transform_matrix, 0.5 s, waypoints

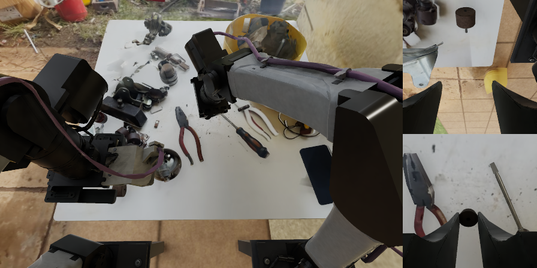R 366 -17 55, 40 15 -90, 22 -97 -6, 23. L 158 221 165, -1 1 -100, -100 1 1, 63. Camera 57 3 559, 43 0 -90, -1 -100 0
right matrix: 0.888 0.220 0.404 0.366 0.173 -0.974 0.149 -0.017 0.426 -0.062 -0.903 0.055; gripper: 0.023
left matrix: -0.011 -1.000 -0.006 0.158 -1.000 0.011 0.005 0.221 -0.005 0.006 -1.000 0.165; gripper: 0.063

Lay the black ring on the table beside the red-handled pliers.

right matrix: 0.904 0.209 0.373 0.362 0.180 -0.977 0.111 -0.021 0.388 -0.034 -0.921 0.026; gripper: 0.000
left matrix: -0.009 -1.000 -0.008 0.158 -1.000 0.009 0.005 0.221 -0.005 0.008 -1.000 0.165
